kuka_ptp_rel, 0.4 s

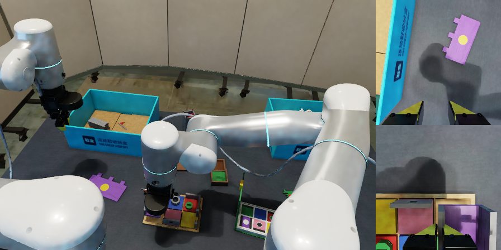R joints -96 32 -11 117 -98 18 2, 510 101 79, 1 1 -100, 7 100 1, 7. L joints 99 92 -4 95 84 -4 -9, 706 493 251, 0 0 -100, -100 -7 0, 30. Camera 15 -3 911, 75 3 -66, 7 -100 4

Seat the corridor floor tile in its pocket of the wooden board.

R: PTP_REL {A1 -0.19, A2 -2.11, A3 -3.78, A4 -1.95, A5 -1.41, A6 3.65, A7 0.70}
R: GRIP(0.0)
L: GRIP(29.7)
